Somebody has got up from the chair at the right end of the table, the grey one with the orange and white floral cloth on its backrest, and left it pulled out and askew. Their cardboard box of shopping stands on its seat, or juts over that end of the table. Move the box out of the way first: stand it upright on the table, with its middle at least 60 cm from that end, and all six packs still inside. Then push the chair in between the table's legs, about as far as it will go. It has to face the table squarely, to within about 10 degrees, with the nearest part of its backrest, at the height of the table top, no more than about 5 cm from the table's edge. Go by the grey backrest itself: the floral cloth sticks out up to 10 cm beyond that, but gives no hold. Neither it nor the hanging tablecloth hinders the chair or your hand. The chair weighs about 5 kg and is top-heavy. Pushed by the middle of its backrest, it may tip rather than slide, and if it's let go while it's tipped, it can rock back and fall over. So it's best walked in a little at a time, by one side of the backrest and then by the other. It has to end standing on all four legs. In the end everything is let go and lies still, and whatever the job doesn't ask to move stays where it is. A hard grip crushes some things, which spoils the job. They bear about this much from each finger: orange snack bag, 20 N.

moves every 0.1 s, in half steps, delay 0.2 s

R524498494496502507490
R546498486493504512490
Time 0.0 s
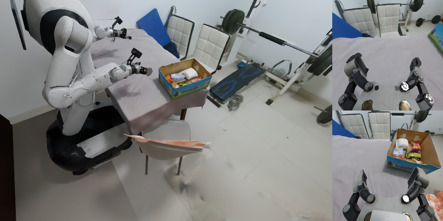C550 R472650472570526566569500427121e376627373 L424647586586526544546499411120e302638520

R579486480489506517476
R599486475486506523481
R618480471484508523469
R625484469482510524478
R628484468482510524470
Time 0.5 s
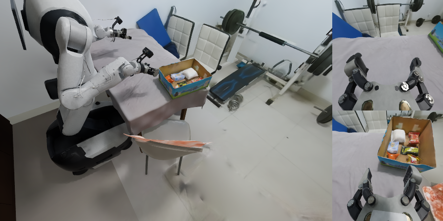C550 R487652468565546560565506425090e390633376 L424647586586526544546499411120e302638520

R629490467483510527480
R628494468483510527489
R625498469483510527500
R624502470481510529500
R622504469481510529500
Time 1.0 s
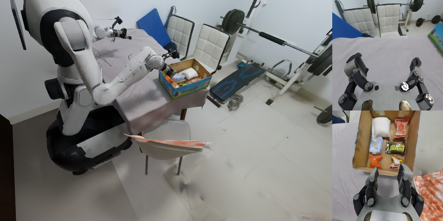C550 R520653458551574543556509418056e429631387 L424647586586526544546499411120e302638520

R610504474484510526500e608426551
R597506477486508523500e593422554
R573504478489506517500
R553500487494506513500
R525500498498502506500
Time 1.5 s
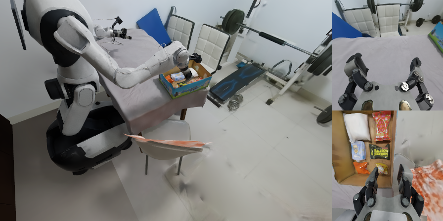C550 R543656452536589529549509413056e452618398 L424647586586526544546499411120e302638520

R509498502
hold
hold
R512518505
R521534509500502500500
R521542512
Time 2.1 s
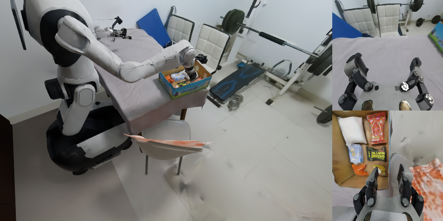C550 R549657451534590527547509412056e457613405 L424647586586526544546499411120e302638520

R520540514
R518542513500502500493
R517542514500502500493
R508526509
R506522508500500500494
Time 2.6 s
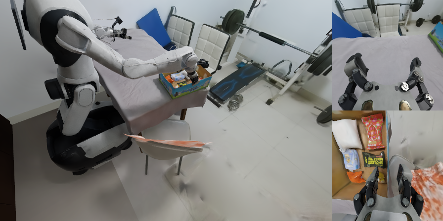C550 R554667454534590526546509411052e459612411 L424647586586526544546499411120e302638520

R512524507500500500495
R508528509e510484519
R505514507
R504512501498500499495
R506512502500500500495
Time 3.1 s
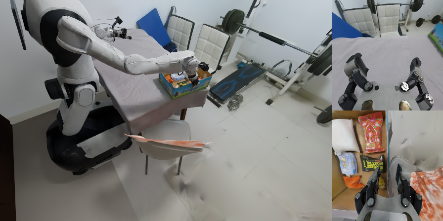C550 R556673456534590527546509411045e461610416 L424647586586526544546499411120e302638520

R503514505
R505512507
R505512507
R505514504
R503508503
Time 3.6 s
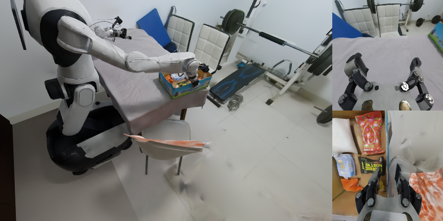C550 R558676456534590526546509411041e462608419 L424647586586526544546499411120e302638520

R502502501500500500460
R502498501500500500460
R499500502500500500474
R500500500500500500494
hold
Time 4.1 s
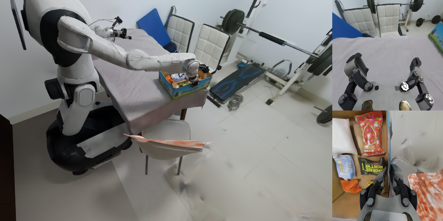C550 R558677457534590526546509411005e463607421 L424647586586526544546499411120e302638520

hold
hold
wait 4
R495484506502500501496
R491466514504500501496
R492458519507498501496
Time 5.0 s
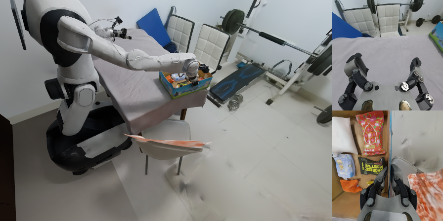C550 R558677457533591526545509411005e462607421 L424647586586526544546499411120e302638520

R496456520507498501496
R498472512
R505484507
R505492504
R505492504
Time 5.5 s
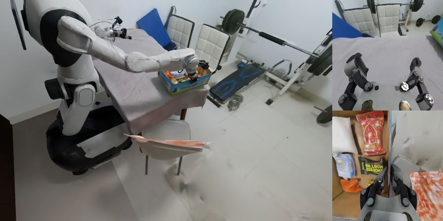C550 R555671460531591529546513412005e462608418 L424647586586526544546499411120e302638520

R503490505
R503490505
R503494503
R502498501
hold
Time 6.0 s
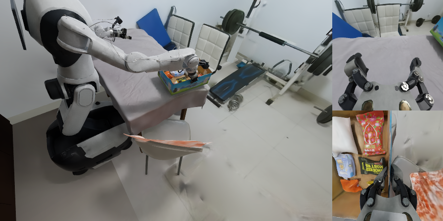C550 R556670460531590529546513412005e461609417 L424647586586526544546499411120e301638520

hold
R483498517 L487482510
R462498533498498499496 L472464521
R433502556498494499496 L463450532
R417506566500492500496 L460446532
R405506577500490500496 L459444534
R402506580498492499496 L459446534
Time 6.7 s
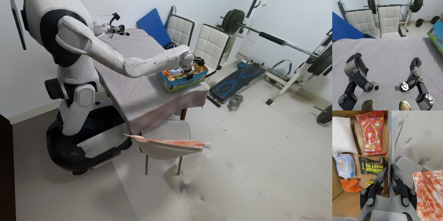C550 R547669468532590530546512412005e458615414 L419639590586527543545498411120e299637522

R397506586498490499496 L463454529
R394508586499488502496 L468460526
R396506585499490502496e485518506 L483478514
R398506585498490499496e490512509 L493492505
R398504585498490499496
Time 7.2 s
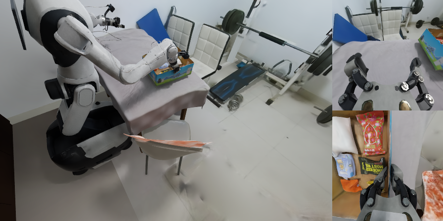C550 R523670488530590531551512415005e450625413 L410628597586526544546499411120e296635525

R398506585498490499496
R394504586500490500496
R396506585499490502496
R396504585499490502496e497502541
R397502586500490500496e499498546
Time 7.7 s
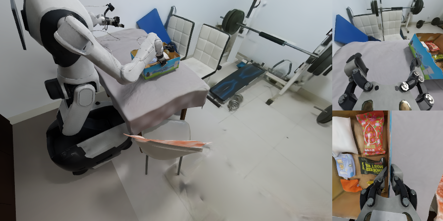C550 R499670509529590532557511418005e447628420 L410628597586526544546499411120e295635525

R400500586500490497496
R399502587501490498496
R396502588500490500496
R398504585500490500496
R406502578500490500496
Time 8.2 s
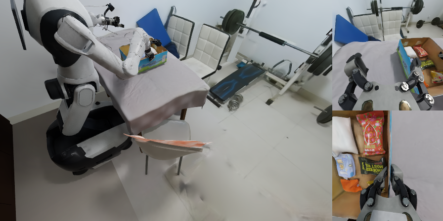C550 R474671530527590534562511422005e444629433 L410628597586526544546499411120e295635525

R413504571500492500496
R435508553
R451512540
R471520525
R475524518
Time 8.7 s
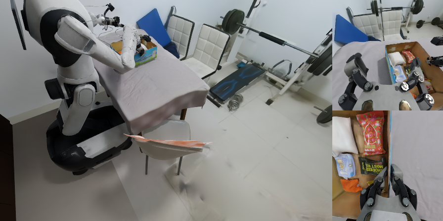C550 R454672547524590536566512426005e437629447 L410628597586526544546499411120e295635525

R480528512e466516513
R481528510e464516512
R484518507
R492508504
R496504502
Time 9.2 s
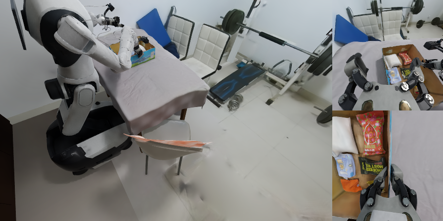C550 R450678551525590536566511426005e431631450 L410628597586526544546499411120e295635525

R496502499
R496502499
R496504499
R496504499
R496502499
R496502499497498500540
R496502499499498502540
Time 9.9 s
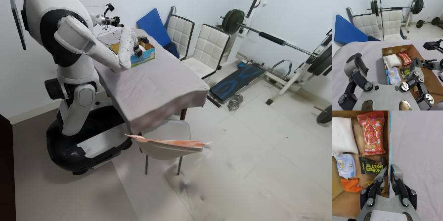C550 R449678551525590536566511426005e431632451 L410628597586526544546499411120e295635525

R500502500500500500540
R503502500500500500521
R501474496507500495509
R499448494512500492500e494514479
R496428489516498490500e493518471
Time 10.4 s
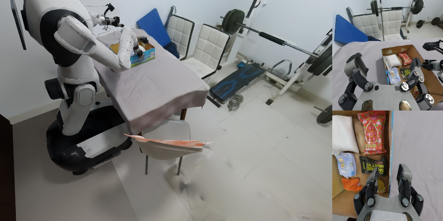C550 R449677551525590537567512426054e431632450 L410628597586526544546499411120e295635525

R494422485519498490500
R516434456517500496500
R533452429512500502500
R552470403508502506500e508522413
R558478392505502509500e501520405
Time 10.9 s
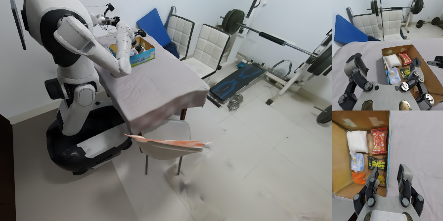C550 R450661544530582548568517429055e432635440 L410628597586526544546499411120e295635525

R560486384504504514500
R563484383504502511500
R563486383502502510500
R562488382502502510500e517476389
R560490381502502507500e515466382
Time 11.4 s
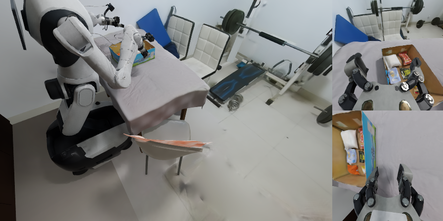C550 R466655514521583552566528430055e434637413 L410628597586526544546499411120e295635525

R564490376500504503500
R555492377500502503506
R551494376500502503506e484450391
R548498373500502500510e482438387
R549502369495502496507
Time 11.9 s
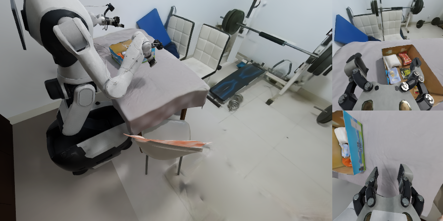C550 R478652487516582554564533431059e434630390 L410628597586526544546499411120e295635525

R542506371495502496510
R541506373495502496507e455446423
R538508370495502496511e453448432
R539510369494500495508
R536510369495502496510
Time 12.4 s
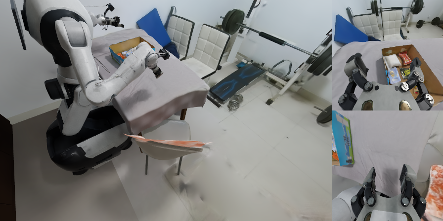C550 R489652456519582554566530431074e425618367 L410628597586526544546499411120e295635525

R533508369495504496507e452480470
R531508369494508495511e456472469
R530508367491510492508
R526508368489512491511
R522508367486514491507e460480480
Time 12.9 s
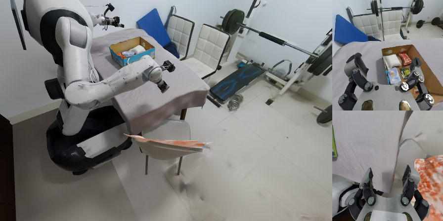C550 R498653423524584549566523429090e413612359 L410628597586526544546499411120e295635525

R519506368483518489505e458472478
R516506365481520489500
R509506367479522488500
R509506367477524486500
R505506369476526485500e455492494
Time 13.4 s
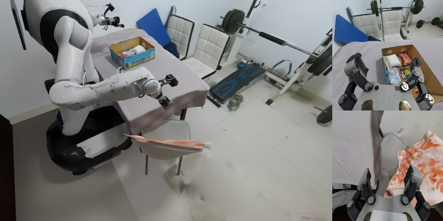C550 R503655390539586532557505418099e403609355 L410628597586526544546499411120e295635525

R502504369476530485500e456492497
R496506367473532485500
R495506368471534481500
R492506381473532483500
R492506394476528485500
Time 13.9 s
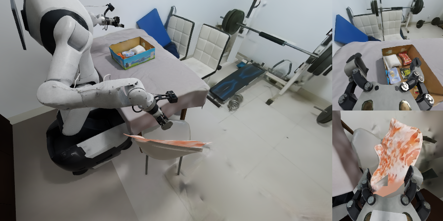C550 R505656355556583499532477408099e392609355 L410628597586526544546499411120e295635525

R496504424482520490500
R494508445488514495500
R496506473494506498500
R496506492
hold
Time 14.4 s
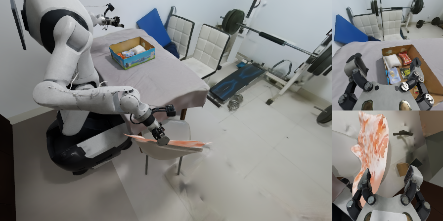C550 R504656334562574473511458410099e387611357 L410628597586526544546499411120e295635525

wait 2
R508520496500500500495
R518538494500500500495
R525550495500500500490
R528552495500500500492
R525552495502500501489
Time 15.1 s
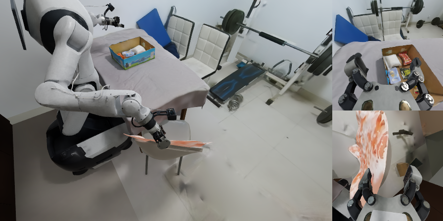C550 R506661333562574473510458410094e389612357 L410628597586526544546499411120e295635525

R525548495502500501492
R521538497500500500490
R514528499500500500494
R510524500500500500491
R513524500500500500494
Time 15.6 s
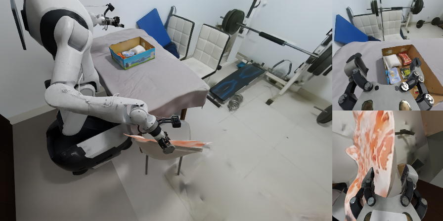C550 R511673331561574473511458410078e396614358 L410628597586526544546499411120e295635525

R512524502500500500491
R507524498500500500494
R501516496
R496512499
R493510499
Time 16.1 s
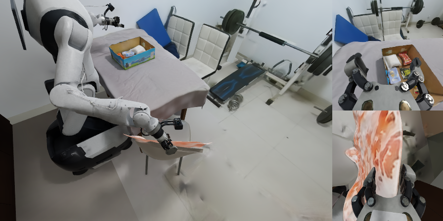C550 R515677331563573473510458410068e399615358 L410628597586526544546499411120e295635525

R493510499
R493510499
R494510498
R494508498
R493508499
R501518527
R508528553
R509532565
R519530565503488505500
R527530561506482508500
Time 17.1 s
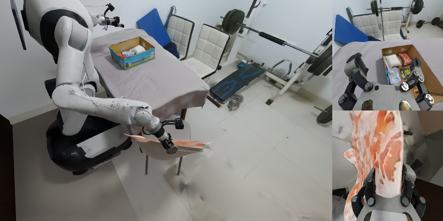C550 R516678333563571469506456411069e401616359 L410628597586526544546499411120e295635525

R531532560506478508495
R528536557508478509495
R528532557506480508505
R530532558506480508500
R530532564506478508500
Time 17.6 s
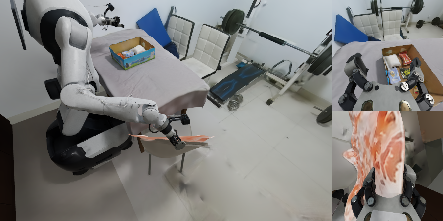C550 R526677339566571474514455412071e409615360 L410628597586526544546499411120e295635525

R530532564506476508500
R529532563506478508500
R529532563505478509500
R529532566505478509500
R528532567506478508500
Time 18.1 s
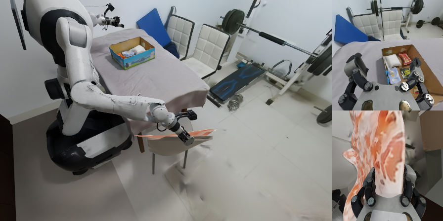C550 R538677346568571483525455414071e419614361 L410628597586526544546499411120e295635525

R524532564505478507500
R523532566504478508500
R522532568504478508500
R521530569504478508500
R519530568504478508500
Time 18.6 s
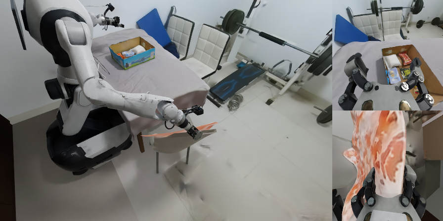C550 R549678355570571492536455418071e430612365 L410628597586526544546499411120e295635525

R519530568505478507500
R516530568505480507500
R513530566505480507500
R502530557505484507500
R499530554505488507500
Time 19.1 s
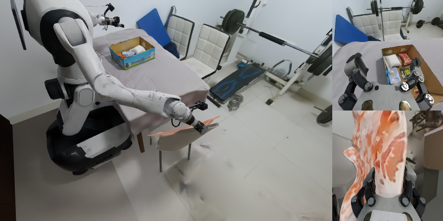C550 R558678363570572500547455424071e438612371 L410628597586526544546499411120e295635525

R499530551504488508500
R499530554505486507500
R496530551506488505500
R493530549505490507500
R492530550505488507500
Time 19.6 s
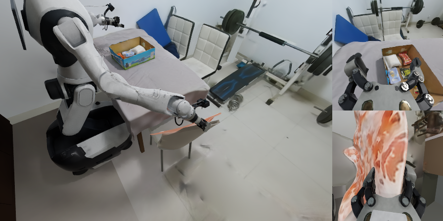C550 R562678368569572504551455427071e443611376 L410628597586526544546499411120e295635525

R495530553505488507500
R495532553505488507500
R494532555505488507500
R489532551505488507500
R486532545505490507500
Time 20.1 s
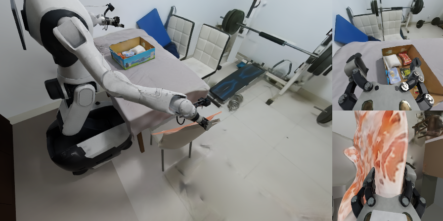C550 R564677370569572506554455429071e445611378 L410628597586526544546499411120e295635525

R484532541505492507500
R485532540505492507500
R484532538505492507500
R484532538505492507500
R485530540505492507500
R485530540505492507500
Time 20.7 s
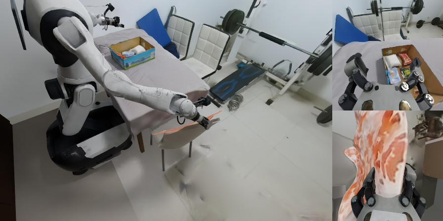C550 R564678371569572507554455429071e445611378 L410628597586526544546499411120e295635525

R485530540505492507500
R471534528505498507500
R460536516505502507500
R445542504502504507500
R438548493501508508500
R432548488501510511500
R425550484500512513500
R417552481498512514500
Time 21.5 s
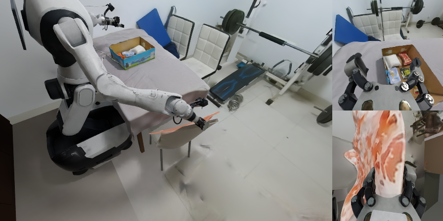C550 R559677370572570503547456424071e438613372 L410628597586526544546499411120e295635525

R412552484498512514500
R410550490500512513500
R410548496501512511500
R431548502503506513500
R437548507504504514500
